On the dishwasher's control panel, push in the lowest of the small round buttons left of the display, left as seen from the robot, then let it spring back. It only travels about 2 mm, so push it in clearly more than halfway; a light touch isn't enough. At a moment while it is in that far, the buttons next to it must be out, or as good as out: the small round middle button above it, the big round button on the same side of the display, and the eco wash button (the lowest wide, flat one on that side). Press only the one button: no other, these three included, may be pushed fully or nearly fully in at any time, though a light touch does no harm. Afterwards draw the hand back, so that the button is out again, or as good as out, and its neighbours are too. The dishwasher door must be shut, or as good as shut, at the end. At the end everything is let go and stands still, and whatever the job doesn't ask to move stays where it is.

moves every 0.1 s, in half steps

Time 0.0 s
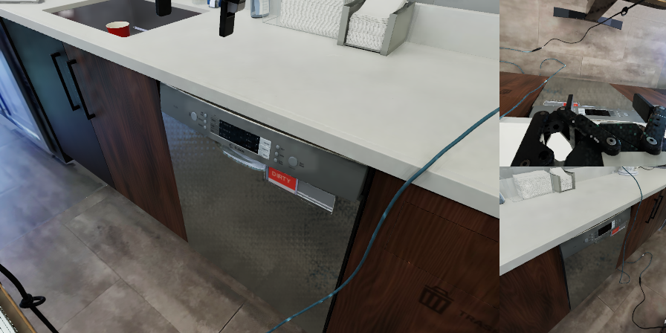C540 R482534350487599501414488550088e396442279

R502518525503500496460
R503536549505500495460
R503536549505500495460
R501548563507502495460
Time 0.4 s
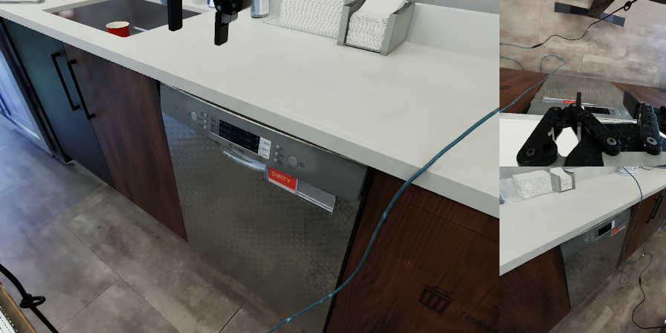C540 R483538354489599502413489549061e398442281

R499552571509502494460
R498558581512504492460
R492564586512504492460
R491566586512504492462
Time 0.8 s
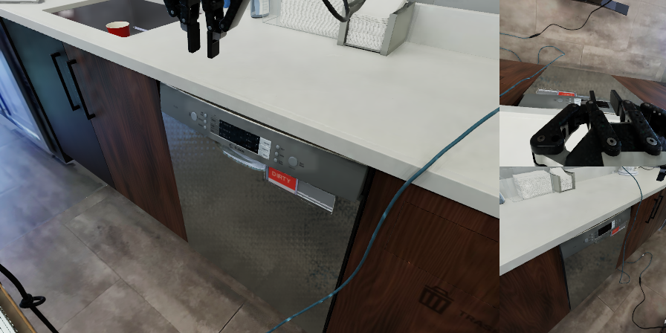C540 R483545363492600506413491548029e401441285

R489566585512504492471
R487566583512504492480
R485568581512506492490
R483568580514506492500
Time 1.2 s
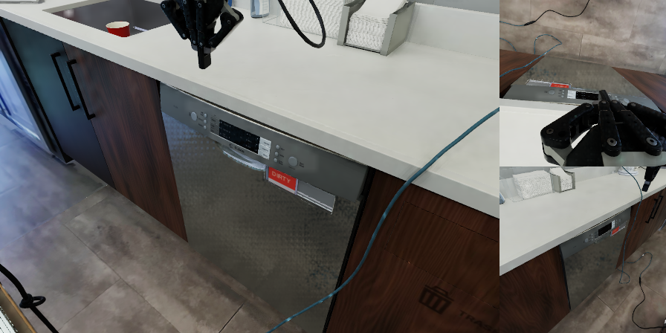C540 R481556376497599511413492548000e405442292

R482568578514506490500
R480570578514506490500
R476570575514506490500
R474570575514508492500
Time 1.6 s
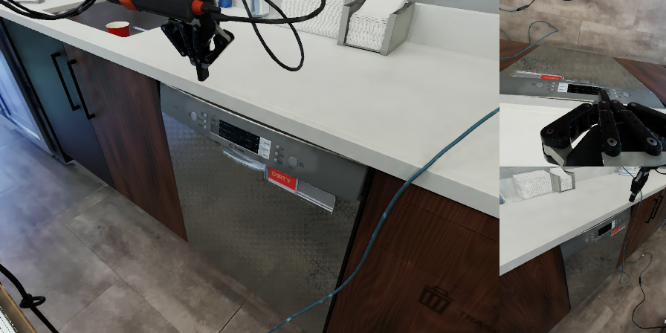C540 R478566387503598517413494548000e409442299

R473570572514508492500
R473570570514508490500
R471572568514508490500
R469574568514508490500
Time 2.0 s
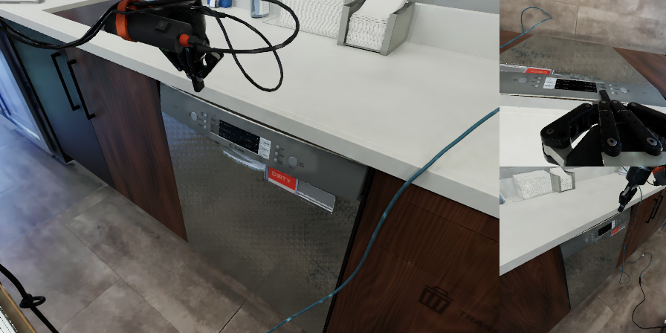C540 R474575396507597522413495550000e412444307

R468576565514508490500
R466576563514508488500
R465578561514508488500
R466574555514508488500
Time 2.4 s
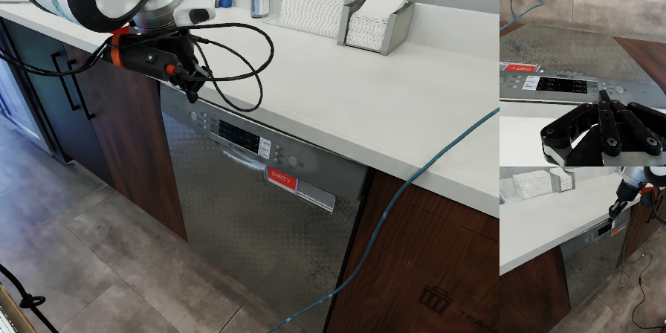C540 R468587406514595529415496552000e416448319

R474556540510506490500
R478548531510504490500
R486538524510504490500
R486532520510504490500
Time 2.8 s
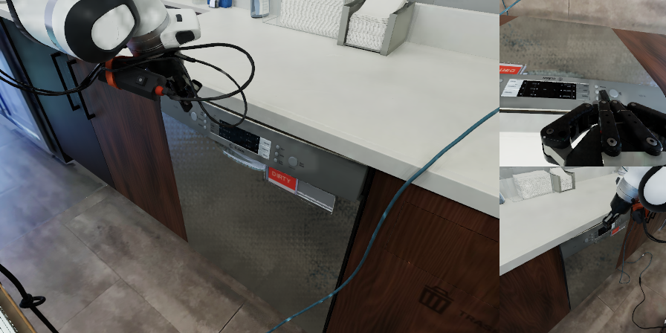C540 R464595411518593533415498553000e417453328

R487528514508504491500
R490524512506504491500
R492520509505504493500
R494516509505504493500
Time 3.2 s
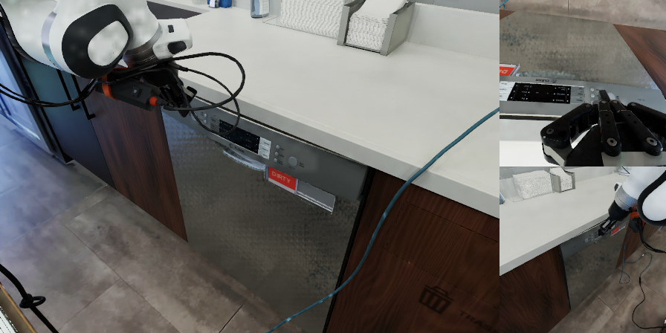C540 R462599413521591535416499553000e416456334

R497514508505504495500
R497514508505504495500
R497512508505504495500
R499508506505504495500
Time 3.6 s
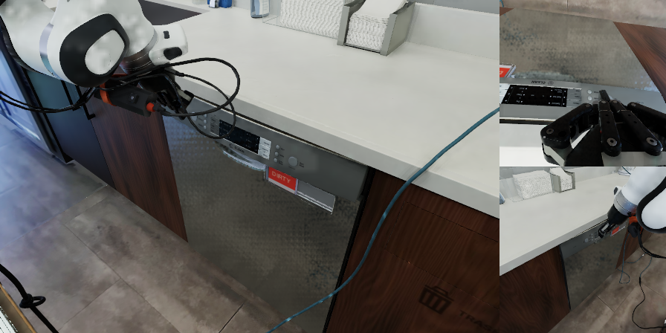C540 R460601414523590536416500554000e415457337

R501504504505504497500
R506500503505504497500
R506498501
R506496501
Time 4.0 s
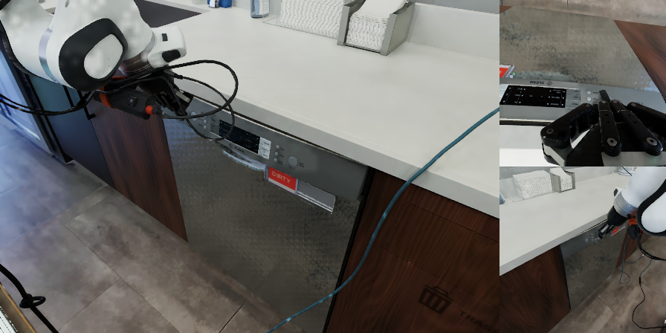C540 R460602415524590537416500554000e415458338

R504496501
R504496501
R504496501
R504496501
R504496501
R504498499
hold
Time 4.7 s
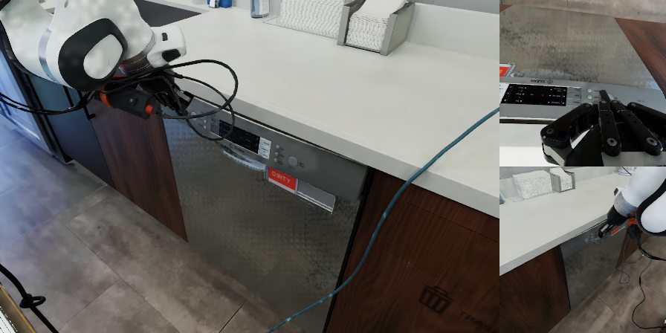C540 R461601415525589538416500555000e415458338

hold
hold
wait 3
R506524503
R515548509
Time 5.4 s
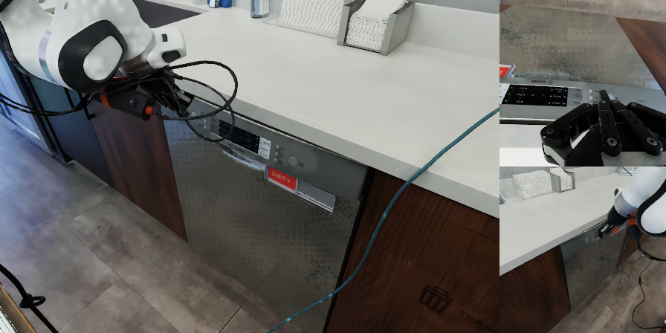C540 R461601415525589538417500555000e415459338

R522564514
R528574523502500498500
R529568530
R526558533504498499500
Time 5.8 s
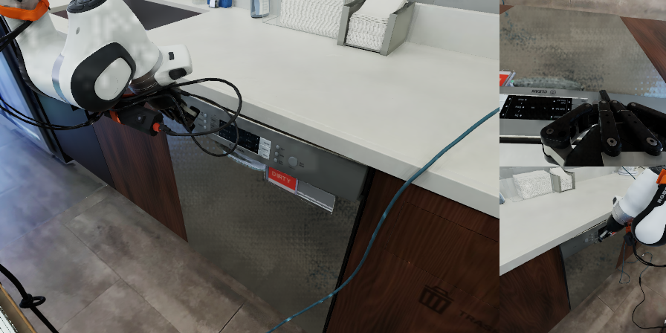C540 R464611415527589537417502556000e418465345

R522542535506496501500
R518530534506496501500
R517518531506496501500
R513510531506496501500
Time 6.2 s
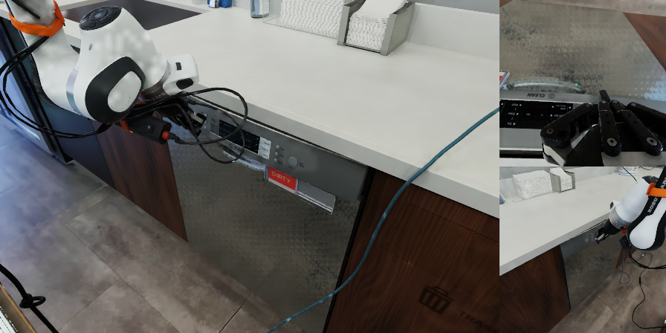C540 R467615417528588539417502556000e421470349

R511506530506496501500
R509504528
R509504526
R509504526
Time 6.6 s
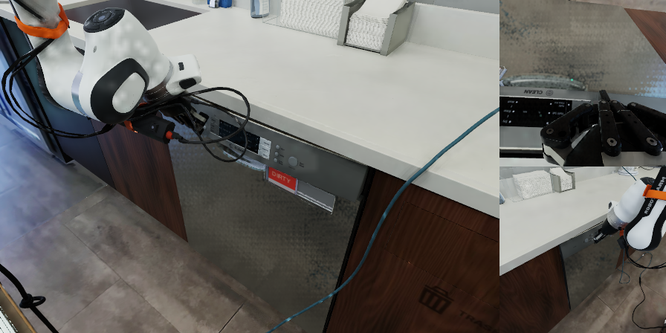C540 R468615419529587540417502556000e422472350

R512504525504498503500
R512504525
R512506525504496503500
R512506525
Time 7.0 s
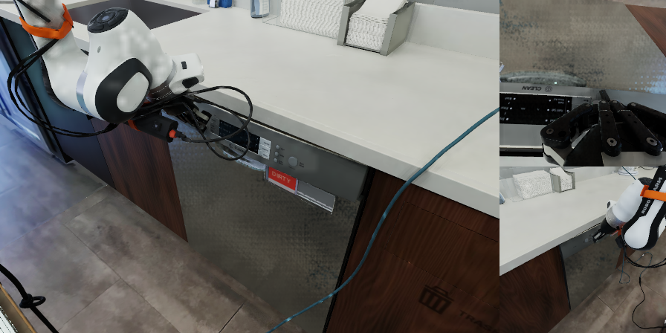C540 R470615422530586541417502556000e422473351

R509506520
R505504517
R505504517
R505502517
R505502517
R505502517
R505502517
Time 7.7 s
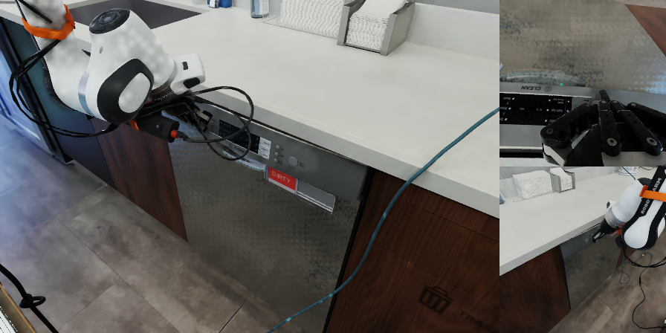C540 R470616422529586541417501556000e423473351

R505502517
R505502515
R505502515
R505500515
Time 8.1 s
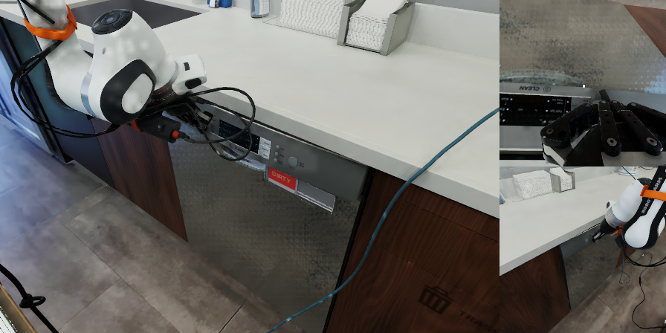C540 R470616422528586542417501555000e424473350

R505500515
R505500515
R505500515
R505500515
R505500515
R505500515
R505500515
R492498497
R477496480
R461486458
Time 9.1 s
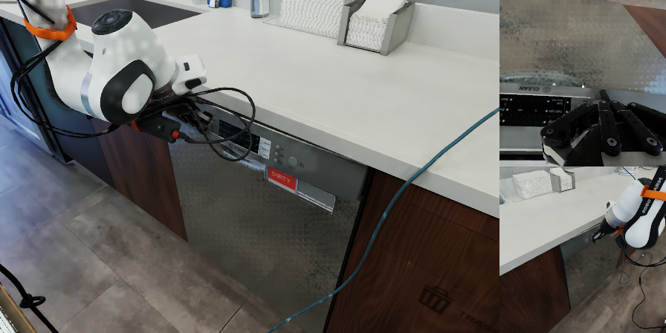C540 R469616422528586542416500555000e424473350

R444474437
R448472438
R444448429500502500540
R441426424500502500540
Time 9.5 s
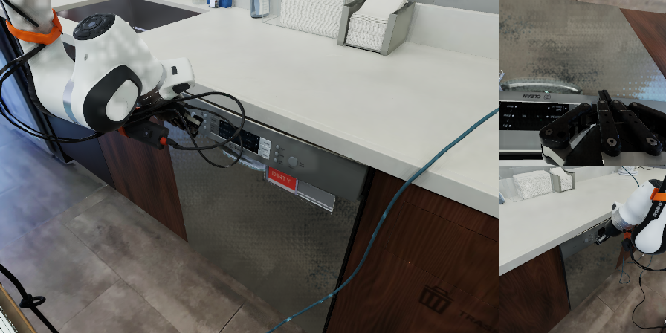C540 R465615417528586543416500554003e423471349

R444414427498502500540
R450410430498502500540
R464428441496502499540
R477452449496502501540
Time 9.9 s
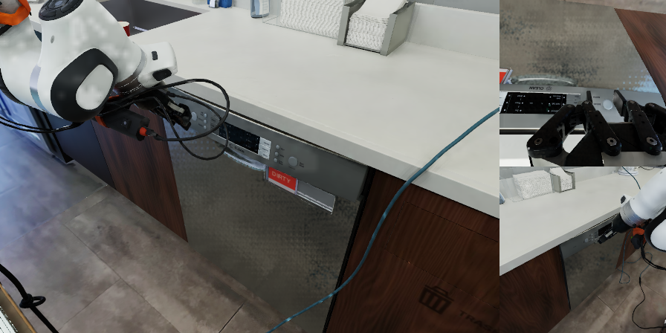C540 R458604412528584546416498555043e418462342

R486474457494502501540
R491488462492500501540
R492492466492500501532
R494494468492500501523
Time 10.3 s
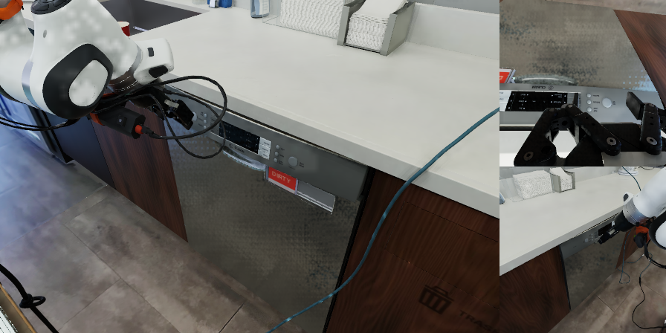C540 R458603411528585545416498555078e417461340

R493492470494500499515
R493492470494500499506
R493492470494500499500
R493490470494500499500
R493490472494500499500
R493490472494500499500
R493490472494500499500
R493490472494500499500
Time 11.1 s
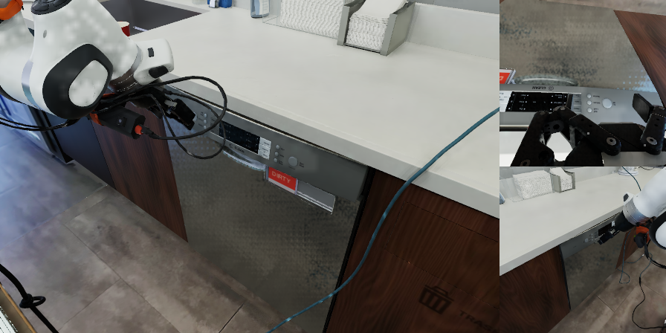C540 R458603411528585545416498555088e417461340

R493490472494500499500
R492490474
R493492482
R498494489
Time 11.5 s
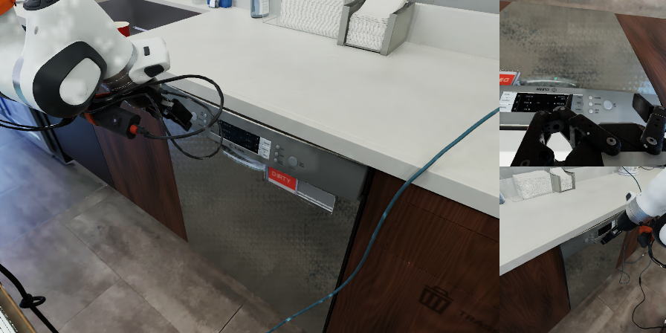C540 R457602408528585543417500555088e416459338

R501498494
R503500496
hold
hold
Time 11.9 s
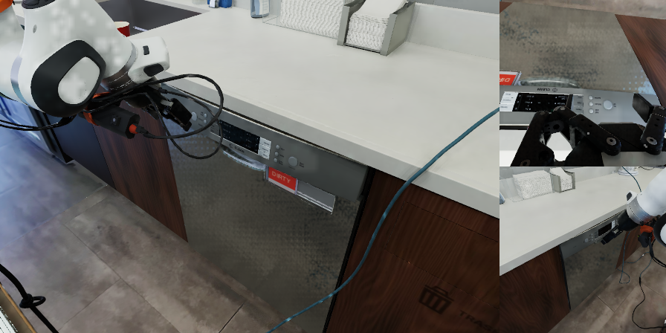C540 R457602407528586543417500555088e416458338

hold
hold
hold
hold
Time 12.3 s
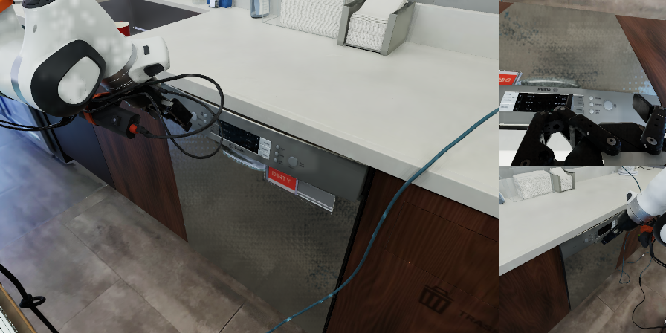C540 R457602407528586543416500555088e416458338

hold
hold
hold
hold
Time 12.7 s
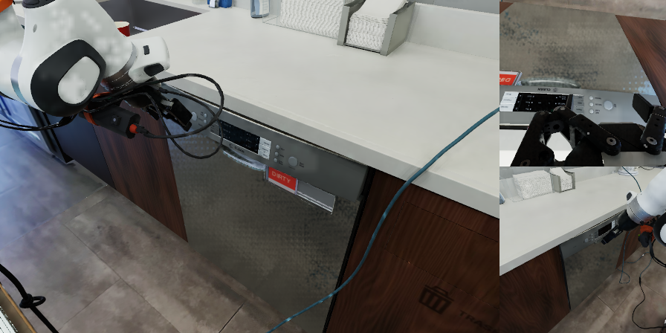C540 R457602407528586543416500555088e416458338

hold
hold
hold
hold
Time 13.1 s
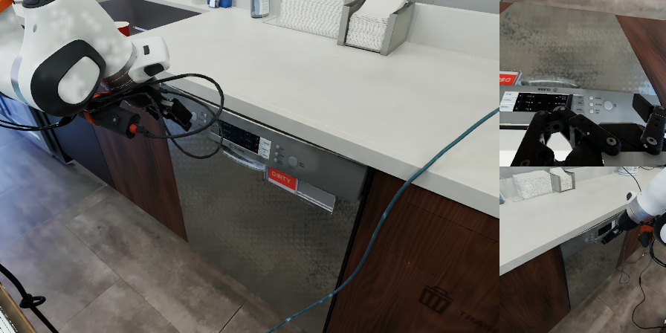C540 R457602407528586543416500555088e416458338

hold
hold
